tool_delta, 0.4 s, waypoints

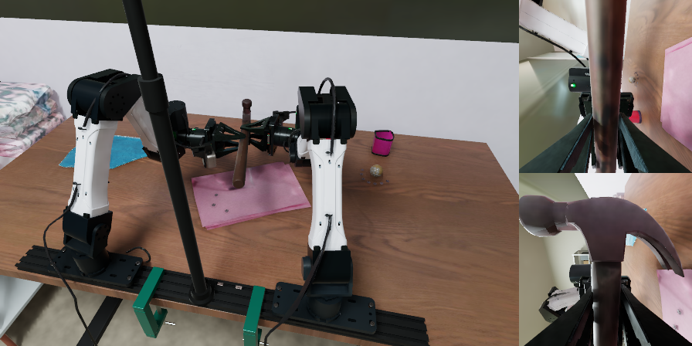R -38 491 797, -96 1 28, 0 100 -2, 28. L -53 489 741, 99 0 -12, -1 100 -2, 28. Camera 655, 0 63 78, 100 0 0

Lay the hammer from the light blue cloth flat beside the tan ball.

R500499499500500500472 L500499499500500501532
